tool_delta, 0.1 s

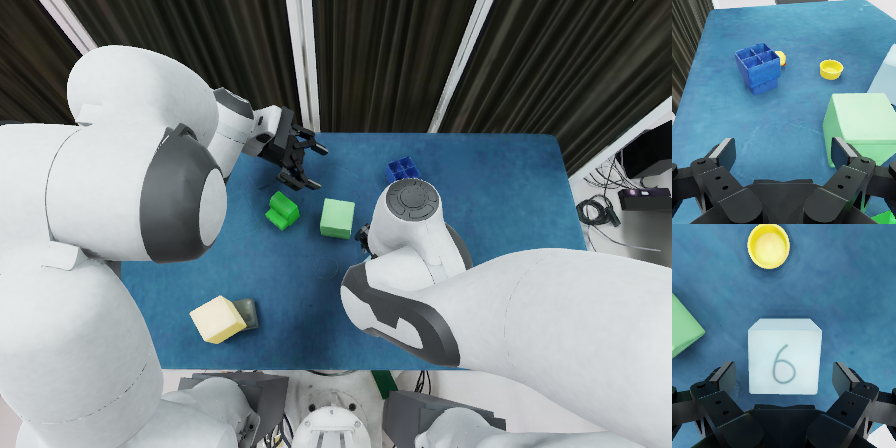R 98 775 208, 0 100 0, 70 0 -71, 85. L -35 779 440, 79 60 -13, -16 0 -99, 85. Camera 870, 0 93 36, 100 0 0

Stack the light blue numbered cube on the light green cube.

L505505505481499513500
